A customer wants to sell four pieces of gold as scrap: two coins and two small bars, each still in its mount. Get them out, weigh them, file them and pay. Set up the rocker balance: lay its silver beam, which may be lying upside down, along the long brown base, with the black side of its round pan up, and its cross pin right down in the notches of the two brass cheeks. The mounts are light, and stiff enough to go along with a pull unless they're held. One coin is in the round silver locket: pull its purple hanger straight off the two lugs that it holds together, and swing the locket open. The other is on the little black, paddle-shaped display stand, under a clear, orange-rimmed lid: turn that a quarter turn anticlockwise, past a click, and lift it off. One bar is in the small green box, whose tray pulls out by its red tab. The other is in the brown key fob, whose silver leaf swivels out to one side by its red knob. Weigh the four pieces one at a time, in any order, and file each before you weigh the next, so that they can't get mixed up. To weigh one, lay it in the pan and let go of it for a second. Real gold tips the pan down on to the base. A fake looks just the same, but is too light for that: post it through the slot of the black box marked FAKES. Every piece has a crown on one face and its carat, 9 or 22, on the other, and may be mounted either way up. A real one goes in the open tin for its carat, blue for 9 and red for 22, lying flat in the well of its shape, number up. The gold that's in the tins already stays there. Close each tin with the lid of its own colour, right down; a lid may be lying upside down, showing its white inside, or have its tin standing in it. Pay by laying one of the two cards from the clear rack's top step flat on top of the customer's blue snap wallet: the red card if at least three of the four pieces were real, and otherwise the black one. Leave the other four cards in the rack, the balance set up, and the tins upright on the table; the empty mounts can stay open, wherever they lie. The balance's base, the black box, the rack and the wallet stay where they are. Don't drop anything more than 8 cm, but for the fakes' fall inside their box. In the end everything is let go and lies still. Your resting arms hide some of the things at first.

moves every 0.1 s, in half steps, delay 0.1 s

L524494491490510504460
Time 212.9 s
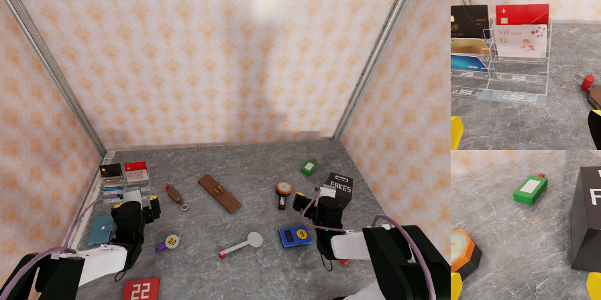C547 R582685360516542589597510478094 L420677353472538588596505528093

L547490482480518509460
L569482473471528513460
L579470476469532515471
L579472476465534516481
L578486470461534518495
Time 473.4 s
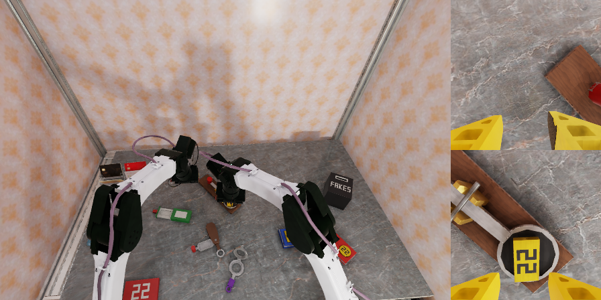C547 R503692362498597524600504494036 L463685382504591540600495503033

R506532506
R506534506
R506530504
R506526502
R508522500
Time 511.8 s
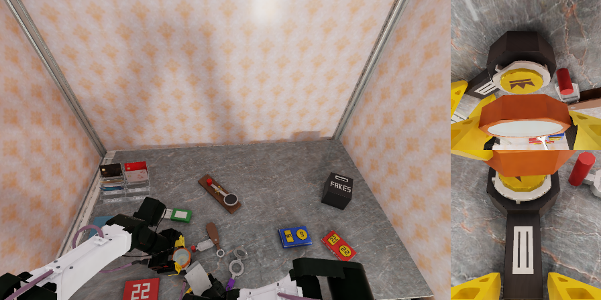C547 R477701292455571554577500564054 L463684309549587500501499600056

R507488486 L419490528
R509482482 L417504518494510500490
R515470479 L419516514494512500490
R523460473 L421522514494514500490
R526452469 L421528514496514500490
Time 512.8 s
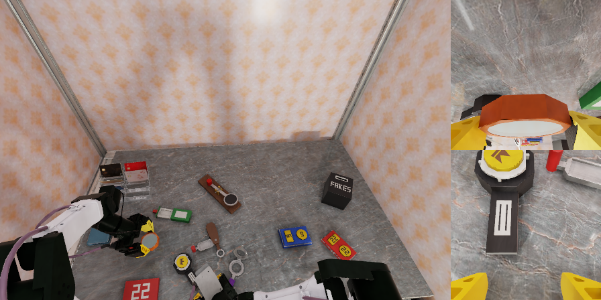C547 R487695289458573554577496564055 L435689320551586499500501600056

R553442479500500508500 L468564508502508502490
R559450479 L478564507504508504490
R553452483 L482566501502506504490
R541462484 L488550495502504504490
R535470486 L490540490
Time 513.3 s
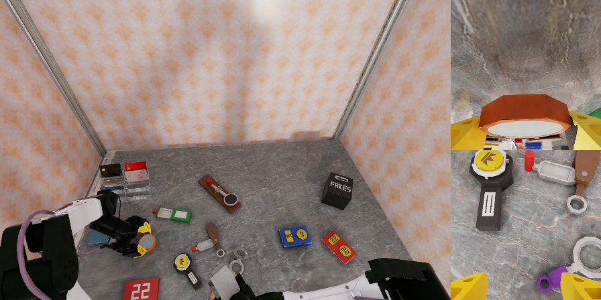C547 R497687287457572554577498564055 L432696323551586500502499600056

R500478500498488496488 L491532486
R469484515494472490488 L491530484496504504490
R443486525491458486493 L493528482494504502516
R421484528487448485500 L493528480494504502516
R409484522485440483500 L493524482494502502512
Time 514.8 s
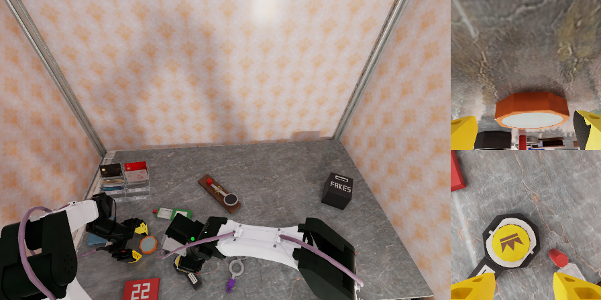C547 R470687308466593511516494599043 L428697321550586498503500600071

R473492489486470493500 L494438500
R479492489490480498500 L496436502
R489492483490486500500 L500440498
R489490481492490502500 L502446498
R485488483492492506500 L502448498
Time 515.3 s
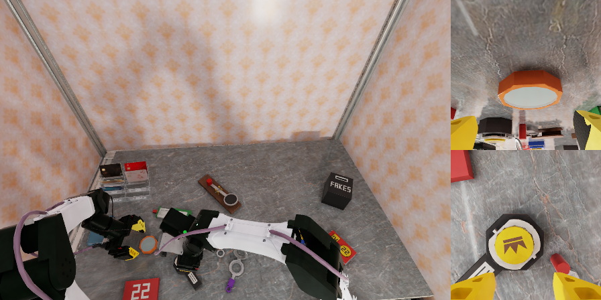C547 R469688308470595505506497600043 L427692321551586498503501600071

R481488487494492506500 L502452498
R481488487494494508500 L502452498
R482490489494494506500 L504452498
R488496489496496504500 L504450500
R492496494 L504456500
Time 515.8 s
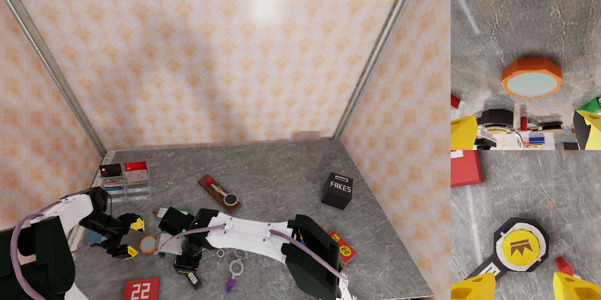C547 R467686307468595502504499600043 L427688321551586497503501600071

R498500496 L502460500
L504466500
L502466500
L502468502
L502468502
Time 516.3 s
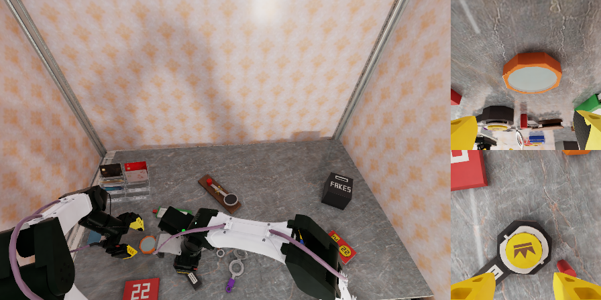C547 R467686307467595501503500600043 L427687321551586497503501600071

L502472502
L502484498
L502494496
hold
hold
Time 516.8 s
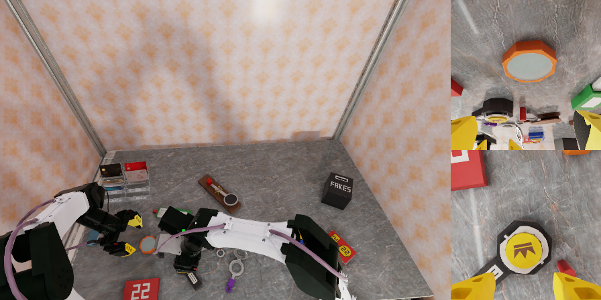C547 R467686307467595501503500600043 L427683321550586498503500600071

hold
hold
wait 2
R492512500500498502500
R486520499500494502500
R486522499
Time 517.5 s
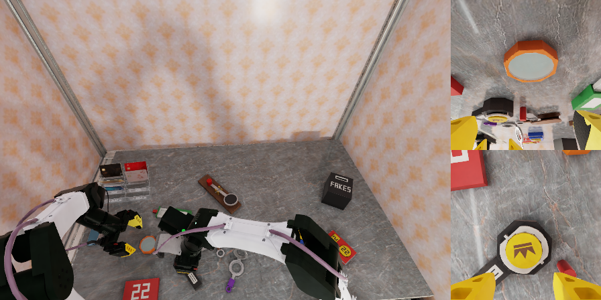C547 R467687307468595501503500600043 L427683321550586498503501600071

R484524499500494504500
R482518499500496506500
R480516499500496506500
R484520497
R486522495
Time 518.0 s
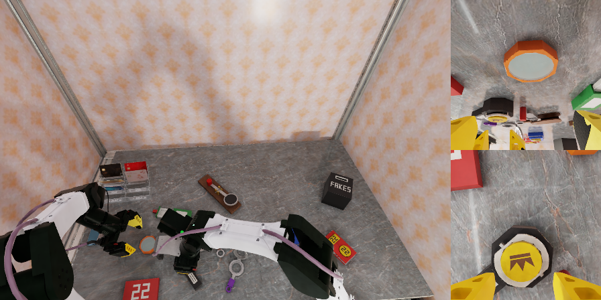C547 R465691307468595501501500600043 L427683321550586498503501600071

R486516495
R486516495
R486518495
R488516493
R490512494
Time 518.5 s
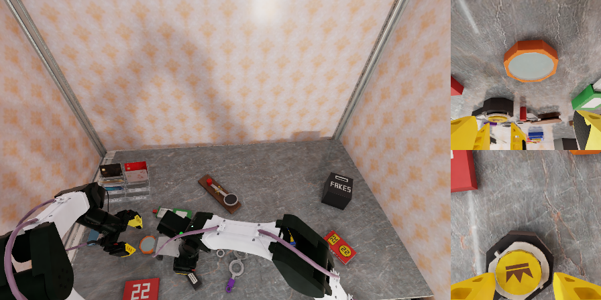C547 R464693308468595501501499600043 L427683321550586498503501600071

R490506492
R492506492
R494506492
R496506492
R500506492
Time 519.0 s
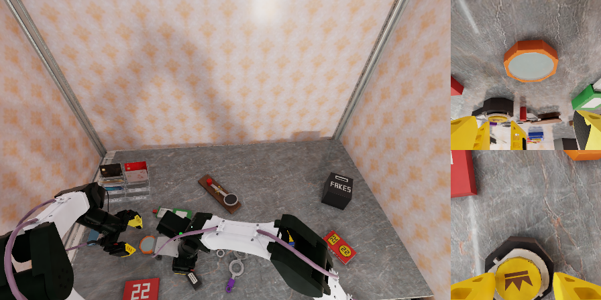C547 R463693308466594500501500600043 L427683321550586498503501600071

R502506492
R504506494
R502504498
hold
hold
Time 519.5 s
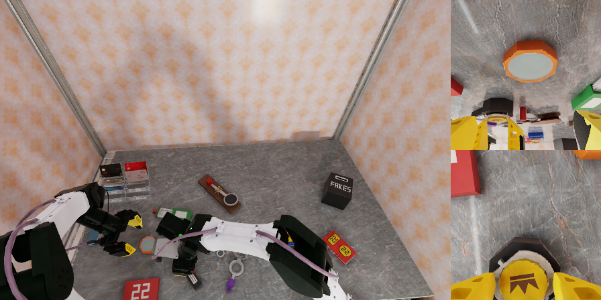C547 R463694307466594500500500600043 L427683321550587498503500600071

hold
hold
R500498500502500500487
R500498500502500500487
R500498500502500500493
R502500500500500500495
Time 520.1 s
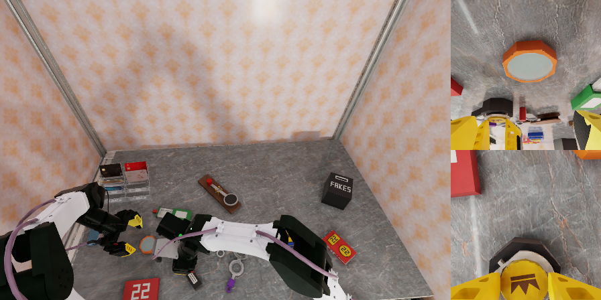C547 R463694307466594500500500600035 L427683321550587498503500600071

R502498502500500500495
R500500500502500500495
R500500502500502500505
R502500502
R502498502
hold
R502492502
R502486502
R502478502
R502468502
R502460502
R500452502
R504432510
R507414518502506502500
R524416543502518502500
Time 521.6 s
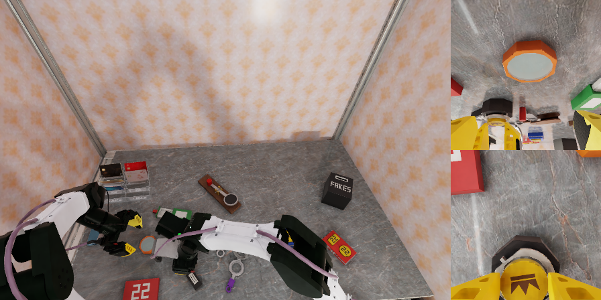C547 R463692306468595499500501600035 L427683321550587498503500600071

R541422566502532500500
R545430568502534500500
R550430580502540500500
R550428584504542502500
R544428578506538504500
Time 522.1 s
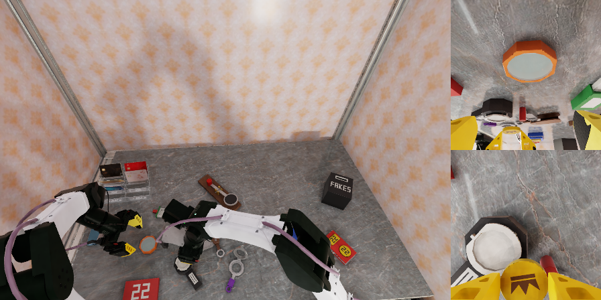C547 R470690315473596501515504599035 L427683321550587498503500600071

R550428584506540504500
R552430587508542502500
R548432578508540502500
R550432582508542502500
R554436585506544500500
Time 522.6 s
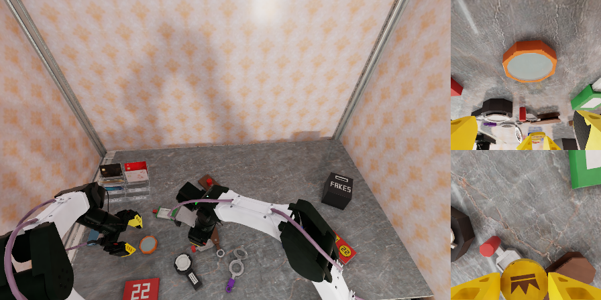C547 R479688328476597506535503593035 L427683321550587498503500600071

R550438578506540500500
R556444583506542500500
R560456581504542496500
R557464573502540496500
R558470577502542494500
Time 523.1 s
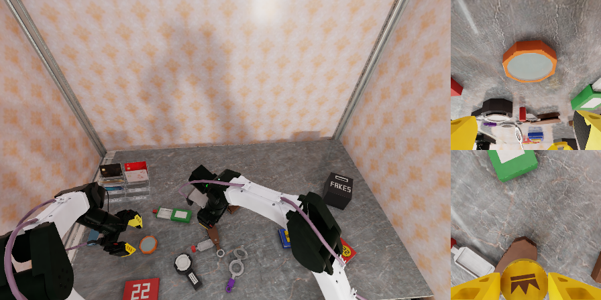C547 R487683342478597512555502583035 L427683321550587498503500600071

R564484579500544492500
R561494569498540490500
R565498569498540490500
R561496565498538490500
R555492561498536490500
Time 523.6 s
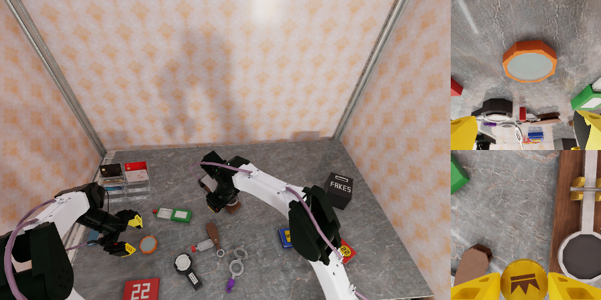C547 R495683354483597516571501570035 L427683321550587498503500600071

R544490544500528492500
R542494536498524492500
R539498530498522492500
R538500534500522494500
R539500532500520494500
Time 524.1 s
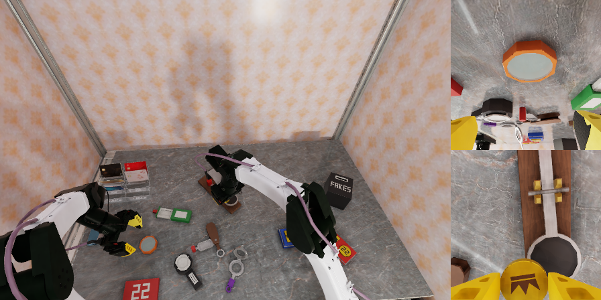C547 R499684360486598517578500562035 L427683321550587498503500600071

R537496530500518494500
R529500523500514494500
R525502519502512494500
R523504517502510494500
R523506515502510494500
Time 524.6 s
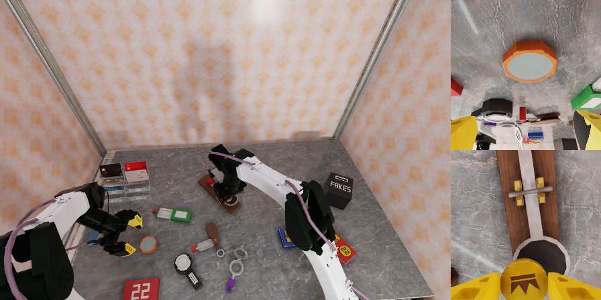C547 R501686362488598517581500559035 L427683321550587498503500600071

R523506513500510494500
R523506513500510496500
R523506513500510496500
R523506513500510496500
R521506513500510496500
R521504513500510496500
R519504511500508496500
R514504507500506496500
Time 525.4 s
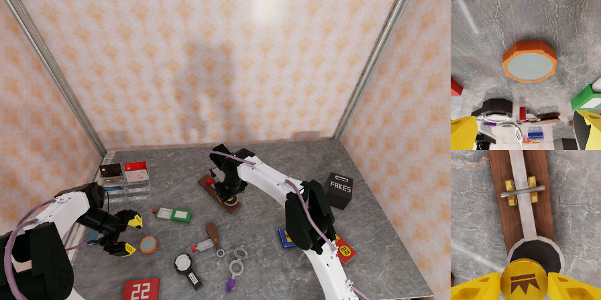C547 R503686364489598517582499557035 L427683321550587498503500600071

R508502502
hold
hold
hold
hold
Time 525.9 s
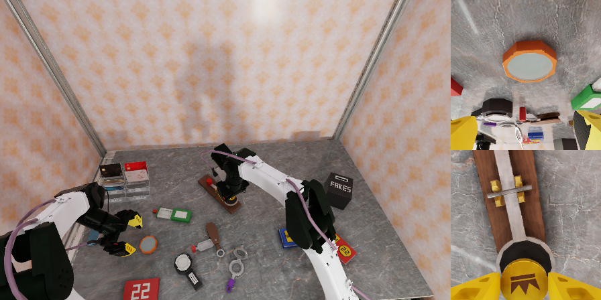C547 R504687364491598518583498555035 L427683321550587498503500600071

R500508498502498502500
R500514500502496504500
R500516500504496504500
R494504508506494506500
R491496514508496508500
R491492514508496508500
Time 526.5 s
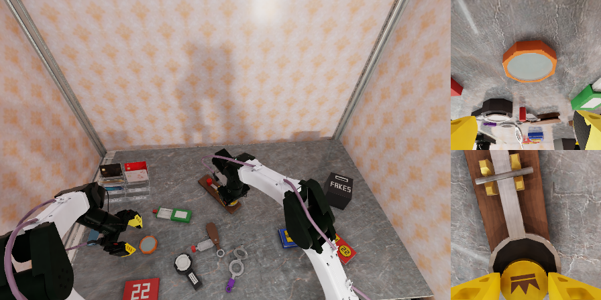C547 R505692363492598516583498555035 L427683321550587498503500600071

R492496510508496508500
R494498508506496506500
R494492508506496506500
R492486510506496506500
R494486508506496506500
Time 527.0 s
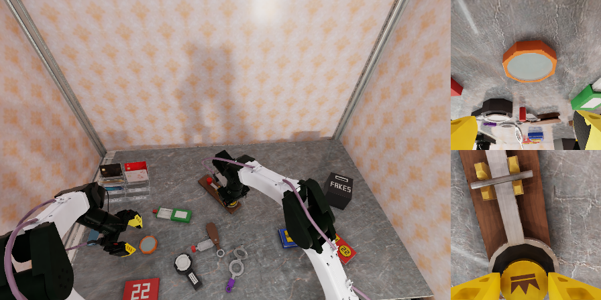C547 R505694363491598517583498555035 L427683321550587498503500600071

R494486508506496506500
R494486508506496506500
R494484508504496506500
R494482506504496506500
R494482504504496506500
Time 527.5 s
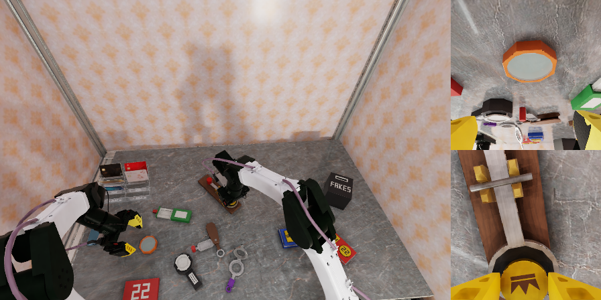C547 R505694364491598518583498556035 L427683321550587498503500600071

R494482504504496504500
R494484502
R496482500
R496482500
R496484500
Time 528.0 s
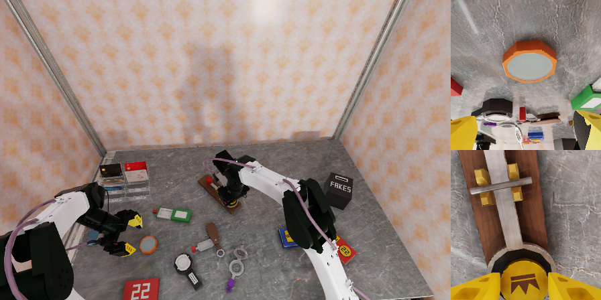C547 R504693364490598519582498557035 L427683321550587498503500600071

R498492500
hold
R500504498
R500504498
hold
R500504498
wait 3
R500502500500500500514
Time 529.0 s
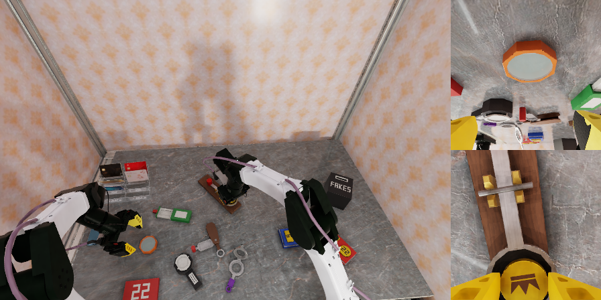C547 R504692364489597519582498557035 L427683321550587498503500600071

R500502500500500500508
hold
hold
hold
hold
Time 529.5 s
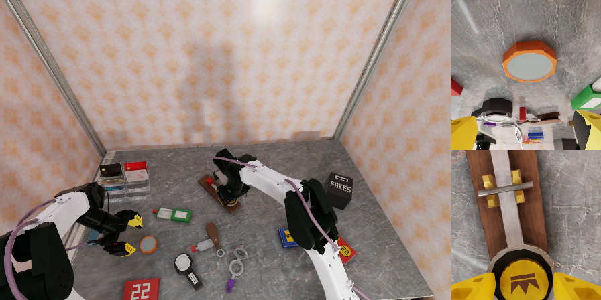C547 R504692364489597519582498557043 L427683321550587498503500600071

hold
R500486500
R500472500
R500460500
R498450500
R498454502
R500464498
R502474496
R502476498
